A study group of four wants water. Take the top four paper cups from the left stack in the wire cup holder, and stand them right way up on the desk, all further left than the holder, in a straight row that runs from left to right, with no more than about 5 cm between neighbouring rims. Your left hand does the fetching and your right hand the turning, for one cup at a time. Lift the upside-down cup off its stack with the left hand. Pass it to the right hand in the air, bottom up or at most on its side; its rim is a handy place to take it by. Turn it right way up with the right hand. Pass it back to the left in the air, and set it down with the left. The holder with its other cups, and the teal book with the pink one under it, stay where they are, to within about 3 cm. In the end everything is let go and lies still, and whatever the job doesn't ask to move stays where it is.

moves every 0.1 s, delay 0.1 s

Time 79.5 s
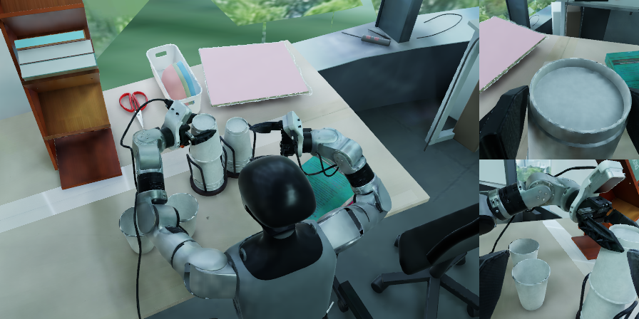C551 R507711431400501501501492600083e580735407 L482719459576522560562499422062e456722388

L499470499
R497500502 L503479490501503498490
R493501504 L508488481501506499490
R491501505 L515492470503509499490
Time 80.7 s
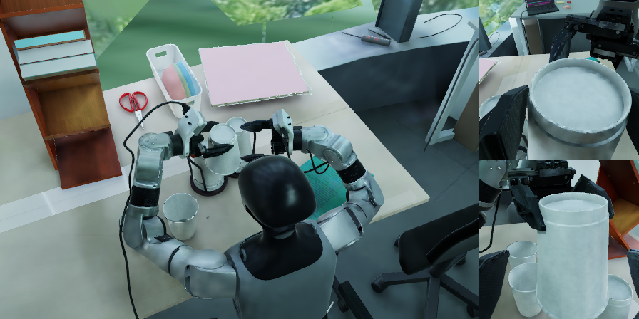C551 R501712433400501499499493600083e575735411 L495708434590519540539506408062e449724381

R481499496 L500498494
R484501496 L500498496500501498490
R486501497 L499498496
R488500497 L499498497
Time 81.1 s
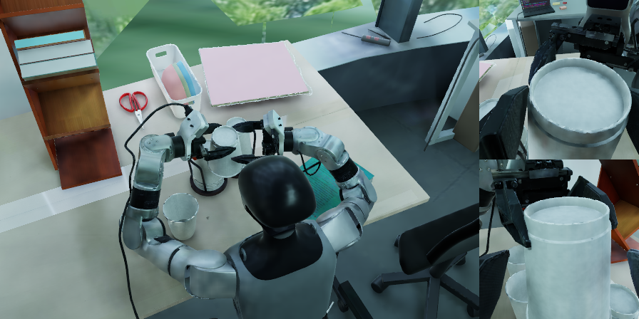C551 R496711432400501500500493600083e572736412 L496708433590519539538507408062e449725380

R490499498 L499499497
R491499498 L499499497
R490499498 L499499497
R491499498 L499499497500500499490
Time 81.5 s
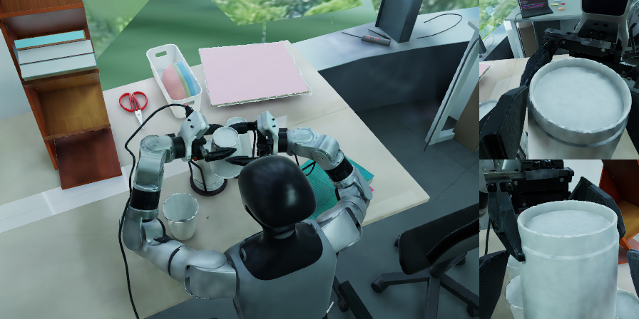C551 R493711431400501500500493600083e570736414 L497707432591519538537507407062e449725380

R494499499 L498499498
R497499499 L498499499
R498499500 L498499500
R498499499 L498499500
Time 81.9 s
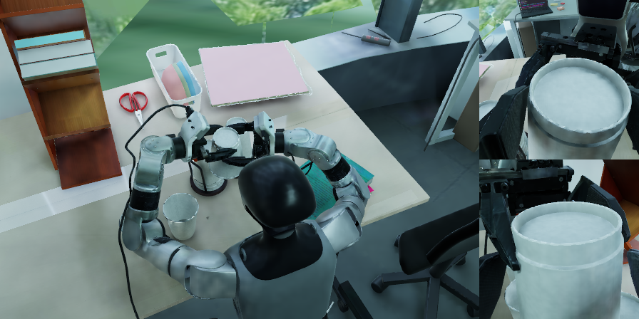C551 R492711431400501500500493600083e569736414 L497707432591519538537507407062e449725380

R498499499 L498499500
R498498500 L498499500
R498498500 L498499500
R498498500 L498499500
R499498500 L498499500
L498499500
L498499500
R499498500 L498499500
R499498500
hold
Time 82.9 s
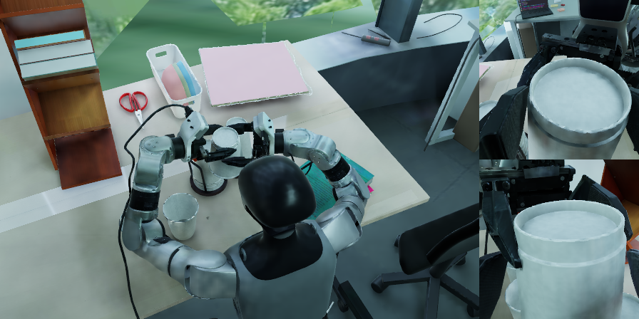C551 R491711430400501500499493600083e568736414 L496707432591518538537506407062e449725380

R499499500500500500494
R499500500500500500494
R499500500500500500488
R500500500500500500488
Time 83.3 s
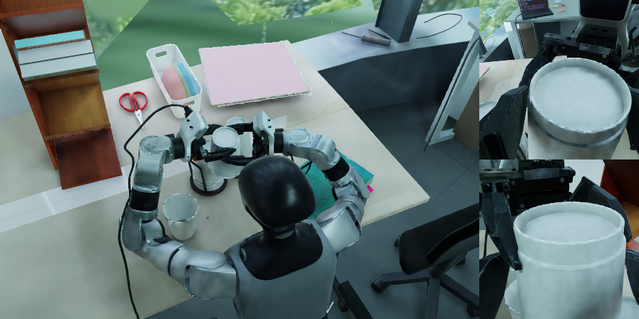C551 R491711430400501500499493600075e568736414 L496707432591518539538506408062e449725380

R500500501500500500488
R500499500500500500488
R500499500500500500488
R500499500500500501494
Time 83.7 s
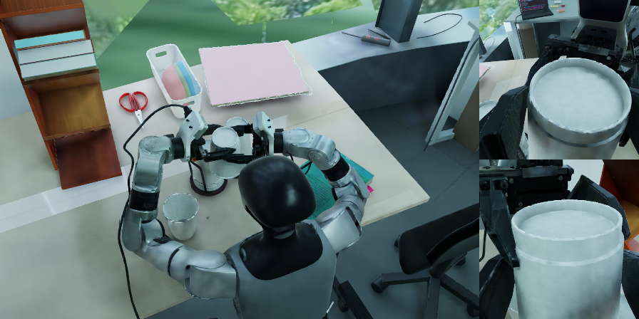C551 R491711431400502500500493600068e568736414 L496707431591518538538506408062e449725380

R500499500500500501494
R500499499500500501494
R500499499500500501504
hold
hold
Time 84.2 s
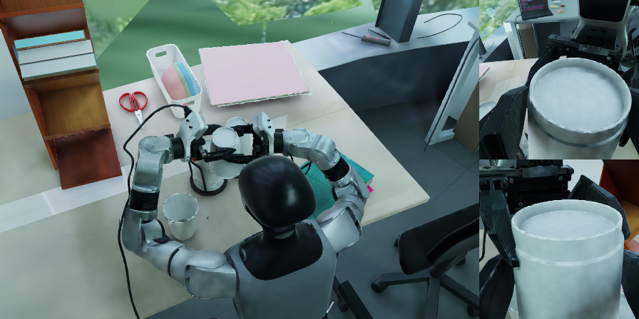C551 R491711431400502500500492600068e568736414 L496707431591518538537506407062e449725380

hold
L493498498495500499523
L485495496491500498523
L472490493484500497516
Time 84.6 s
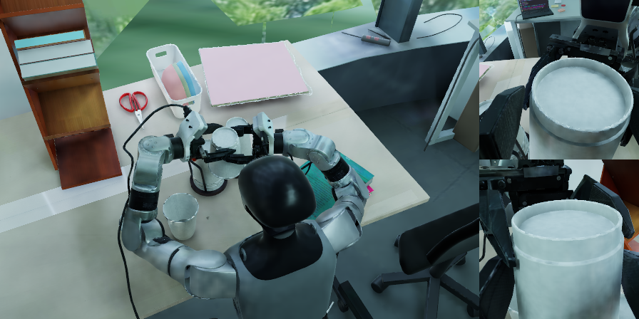C551 R491711431400500500500492600068e568736414 L494707431590519538538503408082e448723379

L468486491481500496500
L475489493485500496500
R500501501524500499500 L488496497491500497500
R500501501547500499500 L496500499497500499500
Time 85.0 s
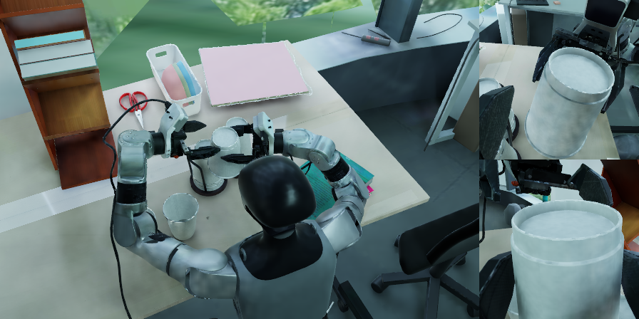C551 R491711431400500501501488599068e569736414 L486703429591522534538486408083e446716378

R500502501566500500500 L498498500
R499501499570500500500 L498498500
R500502498572500499500 L498498500
R500503499571501499500 L498497500e497494496
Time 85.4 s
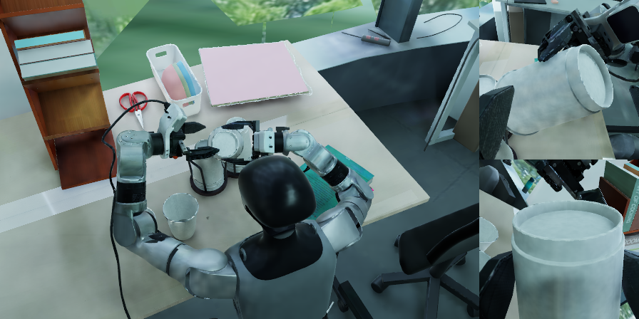C551 R491710431400499500501428569068e570736413 L486703429591523534537485408083e446716378

R500504499571500499500 L498497500e497494495
R500505499571500499500 L499497499
R500504499571500499500 L501497500
R500504500570501498500 L499496500
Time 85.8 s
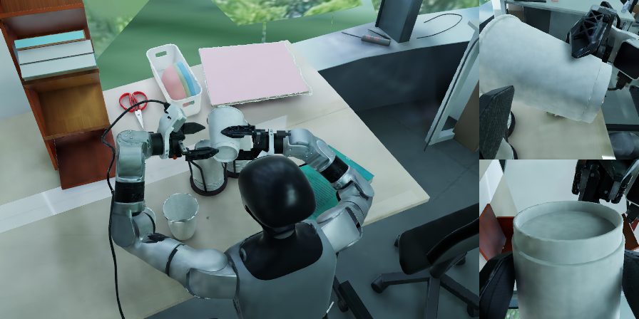C551 R491711430400499500501402482068e570735414 L486704429591523533537485408083e446715377

R501503502570501499500 L499497500
R501503503570502499500 L499496500
R501503503570502500500 L499496500
R501501503570502500500 L499496500
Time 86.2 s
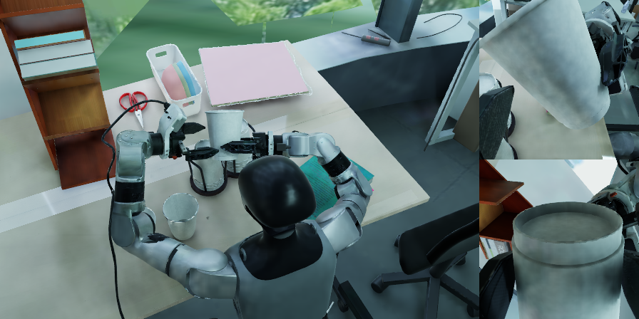C551 R491711430400500499501447415068e569734414 L486704429591524533537485408083e446715377

R501500503547502500500e500503498 L508499503
R501499504523502500500 L516500506
R501498502506501500500 L520501506
R501499502 L517501505
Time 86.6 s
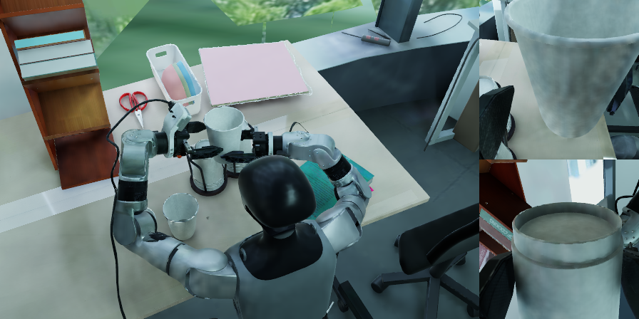C551 R491712431400501500500484401068e569735414 L490705431591523534537485408083e447716379

L513501504
R500498501 L511500503
R500498501e506494500 L509500502
R500498501e507494500 L508500502
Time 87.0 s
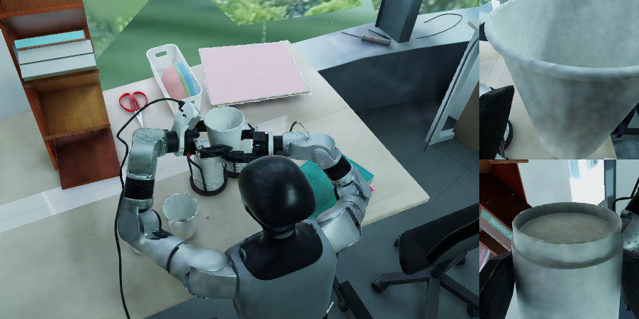C551 R491712431400501500500484401068e570735414 L494705432591524534538486408083e448717381

L508500501
R499498499 L508500502
R500498500 L507500501
L503500500
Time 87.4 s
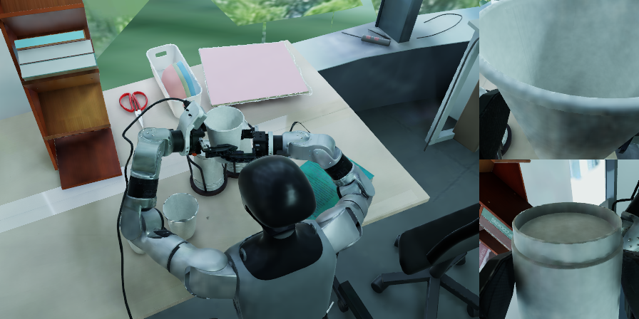C551 R491712431400502501499486401068e571734414 L497706433591524534538486409083e449718382

L501499499e498497498
hold
hold
L501497500
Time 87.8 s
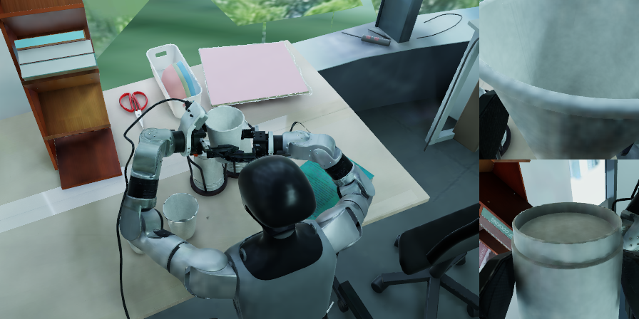C551 R491712431400502501499485401068e571733414 L497706433591524534538486408083e449717381

L500497500
L500498500
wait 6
L499499500500500499494
L499499500500500499494
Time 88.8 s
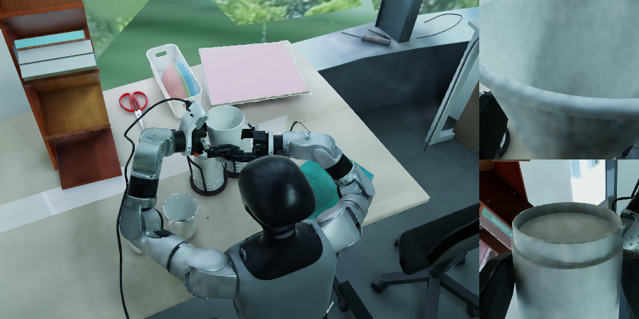C551 R491712431400501501499485401068e571733414 L497706433591523534537485408082e449717382

L500499500500500499488
L500499500500500500488
L500499499500501500488
L500499499500501500494
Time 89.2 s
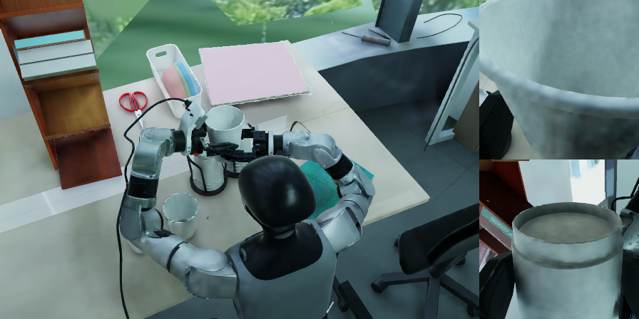C551 R491711431400501501499485401068e571733414 L497706434591523535538486409076e449717382

L500500499500501500494
L500500499500500500494
L500500499500500500504
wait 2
R500501500500500500516 L499500499
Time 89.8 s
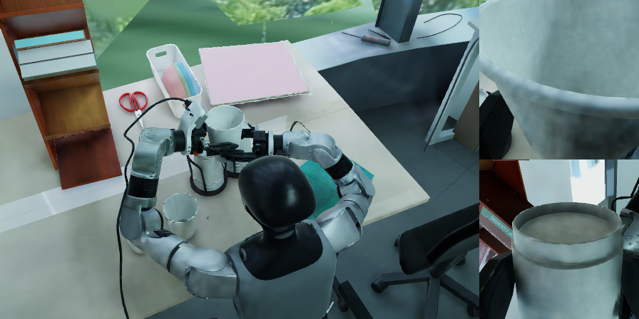C551 R491711431400501501499485401068e571733414 L497706434591523535538486409076e449717381

R500501500500500500516 L497500499
R500500500500500500512 L482501499
L468502498
L464504500499498500500
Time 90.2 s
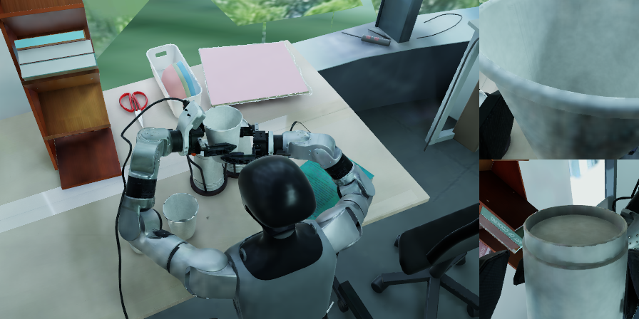C551 R491711431400501500499485401083e571733414 L492705432592521533537486408076e447717379

L465511497500494501500
L465517493500490501500
Re505495499 L463519488501488502500
Re506495499 L478509491502493502500
